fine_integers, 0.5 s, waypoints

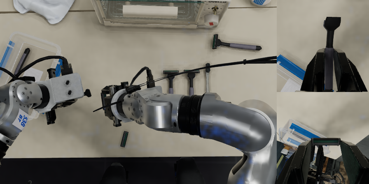R 254 89 121, 20 51 -84, -95 -9 -28, 38. L 271 170 91, 12 -42 -90, -98 -21 -4, 11. Camera 150 -6 842, 17 4 -99, -2 -100 -4
25358,8917,12134,-19762,16613,2475,3784,27097,16960,9109,21940,-17968,5416,1078

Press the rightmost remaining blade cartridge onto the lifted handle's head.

25604,9475,13304,-19904,15679,2624,0,26491,15721,9276,20604,-19316,5981,0
